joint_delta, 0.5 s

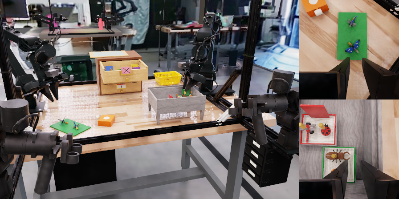R joints 55 77 52 -51 20 53, -177 -255 113, 2 41 -91, 100 -4 0, 16. L joints -50 47 35 -49 -1 0, -157 327 113, -35 -30 -89, -65 76 0, 18. Camera -1255 228 503, 90 -26 -36, -27 -96 0

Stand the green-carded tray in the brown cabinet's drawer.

R496503487516493497484 L500500500500500500499
